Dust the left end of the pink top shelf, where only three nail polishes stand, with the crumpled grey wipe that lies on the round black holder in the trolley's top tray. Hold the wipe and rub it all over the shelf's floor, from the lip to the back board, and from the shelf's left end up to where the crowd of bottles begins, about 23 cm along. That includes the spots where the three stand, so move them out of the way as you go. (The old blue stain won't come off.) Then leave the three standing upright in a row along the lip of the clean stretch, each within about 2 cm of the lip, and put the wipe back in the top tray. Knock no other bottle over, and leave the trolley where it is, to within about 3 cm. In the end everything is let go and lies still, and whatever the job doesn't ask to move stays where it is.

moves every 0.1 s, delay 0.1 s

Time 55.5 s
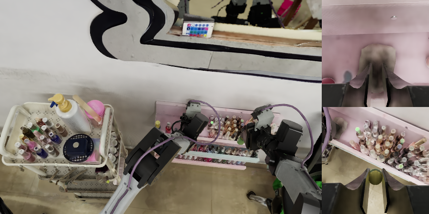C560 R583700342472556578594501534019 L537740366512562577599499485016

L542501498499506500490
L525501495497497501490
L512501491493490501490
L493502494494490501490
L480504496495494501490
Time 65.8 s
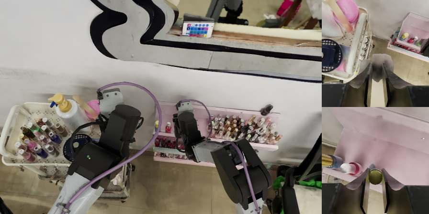C560 R524726364483556581598500520019 L468656324482561577597498525016

R499511497 L436501483498507501490
R499513496 L441507488499508501490
R499513495 L446511492501509500490
R500513495 L464526500503508500490
R500509496 L477533509507506501490
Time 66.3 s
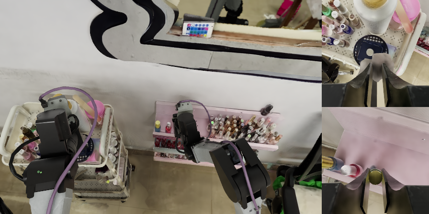C560 R523728364484556582598500519019 L434662316473568568593500537016

R501504499 L493533515509506502490
R501503499 L496526516511505503490
R501503499 L496511516513503503490
R501503498 L497508512511503503490
R501503498 L499508504507502502490
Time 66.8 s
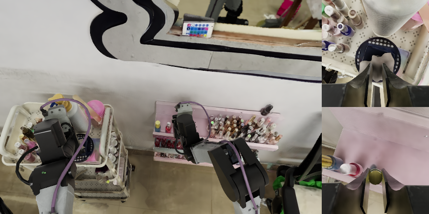C560 R523728364485555582598500518019 L432675320475566571594499534016

R501503498 L502507499504503501490
R501503498 L503506496502503500490
R501503498 L503506495
R501503498 L503506495
R501503498 L503506495
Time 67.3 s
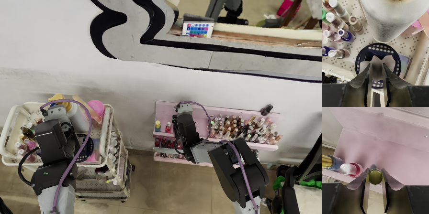C560 R523728364485555582598500518019 L431675322475562574594499533016

R501503498 L503506494
R501503498 L503506495
R501503498 L503506495
R500503498 L502507496
R500502499 L502506496
